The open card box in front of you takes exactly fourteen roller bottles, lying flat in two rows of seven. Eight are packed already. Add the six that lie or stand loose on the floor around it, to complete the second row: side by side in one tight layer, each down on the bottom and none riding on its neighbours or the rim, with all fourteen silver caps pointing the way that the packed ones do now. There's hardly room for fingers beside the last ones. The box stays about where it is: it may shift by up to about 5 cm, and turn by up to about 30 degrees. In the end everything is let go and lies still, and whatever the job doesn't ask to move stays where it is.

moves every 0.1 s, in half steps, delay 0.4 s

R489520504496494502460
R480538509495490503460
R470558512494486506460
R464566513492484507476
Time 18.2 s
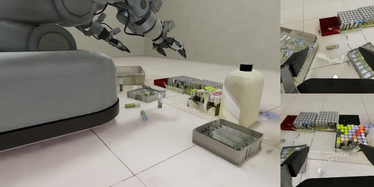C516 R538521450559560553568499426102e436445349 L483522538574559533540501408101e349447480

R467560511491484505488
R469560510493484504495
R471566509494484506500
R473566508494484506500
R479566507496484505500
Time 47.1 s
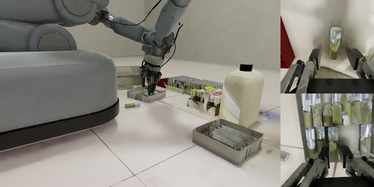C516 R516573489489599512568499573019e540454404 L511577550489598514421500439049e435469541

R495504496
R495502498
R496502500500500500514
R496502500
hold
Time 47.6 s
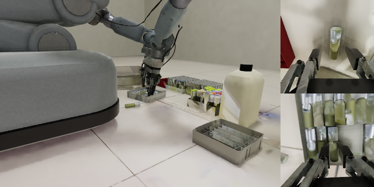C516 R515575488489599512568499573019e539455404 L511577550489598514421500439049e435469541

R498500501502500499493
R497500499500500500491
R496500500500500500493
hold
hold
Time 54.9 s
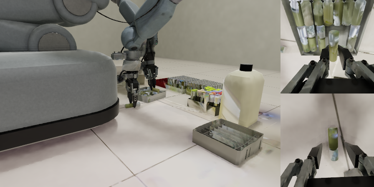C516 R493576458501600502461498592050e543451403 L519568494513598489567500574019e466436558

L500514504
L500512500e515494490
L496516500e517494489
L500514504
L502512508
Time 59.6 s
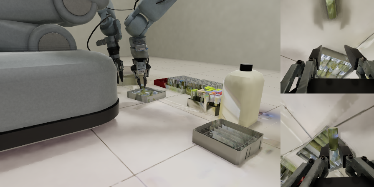C516 R504561477507597522402511482019e555427428 L472561510517598495532499595049e440424576

R548502554486468499490 L454534512498488501500
R540502535492482498490 L467528511501492502500
R531504528492484498490 L483530507501494502500
R520508521489482501490 L492534502500494500500
R524506532493484499490e487498523 L495534503
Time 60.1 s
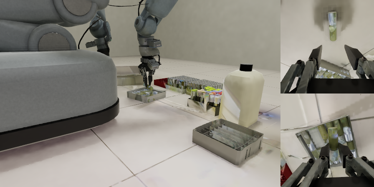C516 R512561490502599513415509447019e553418443 L458564514518598497521499598049e429426578

R527506524493488499490e493506508 L495528503500496500500
R512504514496494502490 L499516503
R506508511498494501490 L500514500
R500512504496492502490 L501516497
R502514504494492501490 L500518500
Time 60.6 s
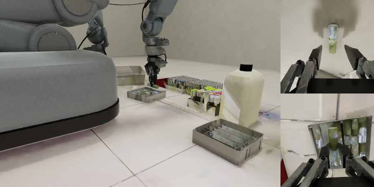C516 R518562496501600506425504434019e550414453 L455572516518598498516499599049e428430576

R504514503494492501490e495520498 L500518500
R504514507496492502490e498524492 L500516500
R502512504 L500512500
R502506504 L500508500
L502504499
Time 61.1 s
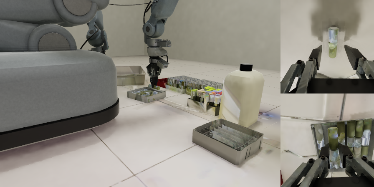C516 R520564498499600502430500429019e548415455 L454575516518598498515499599049e428432575

hold
hold
hold
R499506498
R502510495
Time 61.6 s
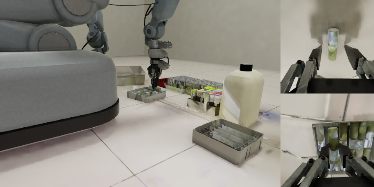C516 R520566499498600500431499427019e548418454 L454577516518598498515499599049e429434574

R503510494498498501490
R506512494
R507514496e503524480
R502514495e505528477
R498514496
R500514500
R503512501
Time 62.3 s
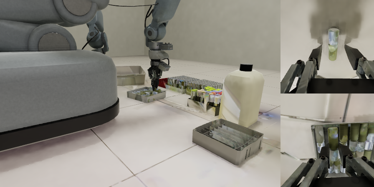C516 R521568498498600500432498426019e547419454 L454577516518598498515499599049e429434574

R500512500
R501514497e498520488
R501512497e499522485
R495512496
R496512497
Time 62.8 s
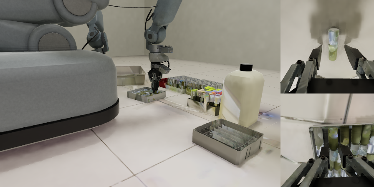C516 R521571498497600500432498427019e547424451 L455577516518598498515499599049e429434574

R498508496
R499504494
R495502491
R493502492500500500514e503510485
R494502494e503512485
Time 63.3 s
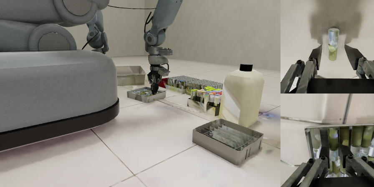C516 R520574497497600500432498427019e547427449 L455577516518598498515499599049e429434574

R496500497
R497500499500500500494
R498500496500500500491
R498500496500500500493
hold
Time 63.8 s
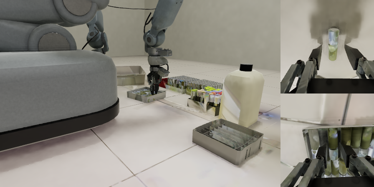C516 R520575496498600500432499427029e547429447 L454577516518598498515499599049e429434574

hold
hold
R500490500 L497500499500500500460
R500480500 L497498499498500501460
R501466502 L497498499498500501470
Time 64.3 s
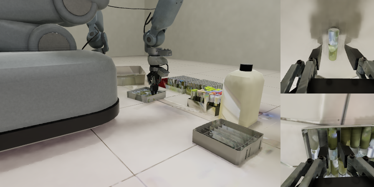C516 R520575496498600500432499427023e547429447 L454577516518598498515499599049e429434574

R501456502 L498498501500500500489
R503454496500500500528 L499498503502500499491
R504454491500500500528 L499498503500500500491
R508460482500500500520 L500476500500502500491
R510464476500500500506 L501454502500504500490
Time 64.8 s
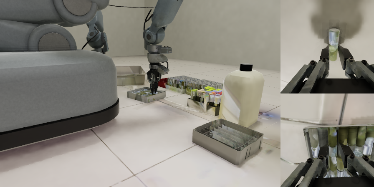C516 R519571495498600500432498427023e549426446 L454577515518598497515500599019e429434575

R511474471 L517440493500510500490
R511480471e513466491 L533436489500516500490
R511488474e508468498 L539444488500514500490
R513490474 L552464487500512500490
R512490473 L564482483500514500490
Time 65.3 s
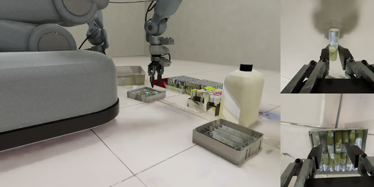C516 R521561491498600500432498427049e554418442 L454572516517598497517500598019e428430576

R514492472 L575486484499514498490
R513492474 L574494489501514497490e538502491
R514494472e507474496 L577498490501514497490e541506487
R512494473e504474500 L573500488501514497490
R514494472 L574500489502514499490
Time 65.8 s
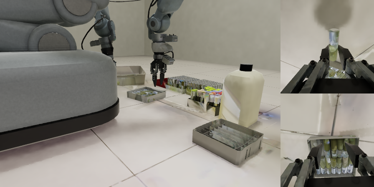C516 R524558485498600499432498427050e556413439 L465562512515599495530500595019e435424577

R511494471 L576500488502514499490
R513496470 L577498490501512497490
R514496472 L573500492501512497490
R514494472e505476497 L575500491502514499490
R514494472e503476501 L575500491502514499490
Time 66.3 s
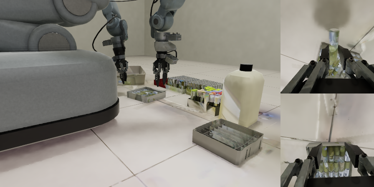C516 R527557478498600500432498427050e558408436 L482562508515599493542501591019e446425574

R514494472 L577498490501514497490
R511496471 L578500492501514497490e564482467
R514496472 L575500491501512497490e565480465
R513494474 L572502497504512498490
R513494477 L559506500502512499490
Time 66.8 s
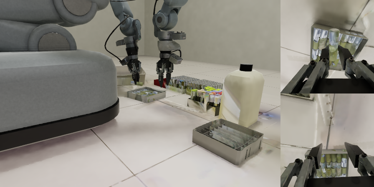C516 R530556471498600500432498427050e559404433 L499562504514599490553501585019e459424568

R509496479e501482502 L554504498502510499490
R507496485e499484507 L544504501502506499490
R508496489 L531504499502506499490
R506498490 L523508501
R506498490 L519512501502504499490
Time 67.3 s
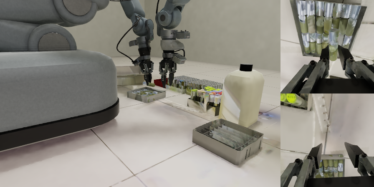C516 R533555464498600500432498427050e561402430 L515562500513598488562501578019e472421560

R506498490 L514514501500504500490
R506498494 L509516500500504500490
R505498493 L509516500
R505498493 L508516498500504500490
R505498493e499490507 L508514498
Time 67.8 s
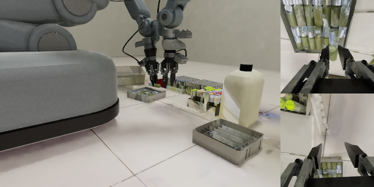C516 R534554462498600499432498427050e561400430 L522563499513598488566500575019e476421556

R505498497e499490510 L505510502
R504498498 L501504502
Le493508504
Le493508504
L498502496
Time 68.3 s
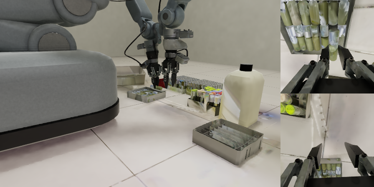C516 R535554460498600500432498427050e561399429 L524566499513598488568500573019e478423554

hold
hold
hold
hold
hold
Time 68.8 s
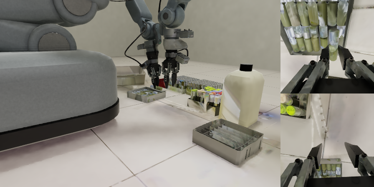C516 R535554460498600500432498427050e561398430 L524567499513598488568500573019e477424554

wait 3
L499506503
L499512503502502499490
L499512503
L500514500
L502514499
L502514499e493516499
